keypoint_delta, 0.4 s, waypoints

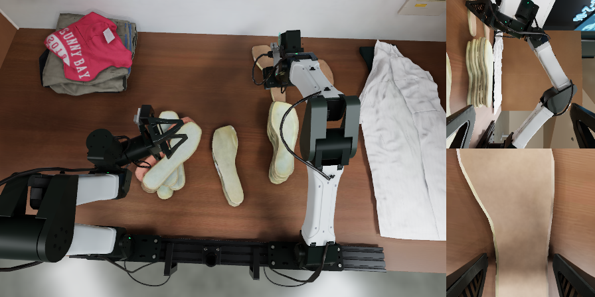R 180 794 511, -6 92 40, 99 0 14, 65. L -109 629 253, 92 1 39, -1 -100 3, 94. Camera 810, 0 95 31, 100 0 0

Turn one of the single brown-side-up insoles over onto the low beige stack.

R501502498518500500481500497 L500500500500505500500496500
